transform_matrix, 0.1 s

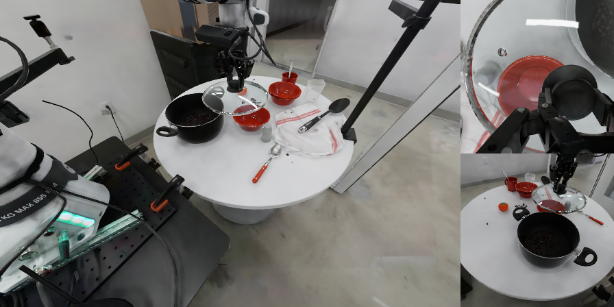R 564 -38 206, -1 1 -100, 4 100 1, 44. Camera 129 -381 472, 49 43 -76, 63 -78 -4
matrix: -0.999 0.039 -0.010 0.564 0.039 0.999 0.010 -0.038 0.011 0.010 -1.000 0.206; gripper: 0.044

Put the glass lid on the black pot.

matrix: -1.000 -0.013 0.009 0.518 -0.013 1.000 0.001 0.031 -0.009 0.001 -1.000 0.211; gripper: 0.004
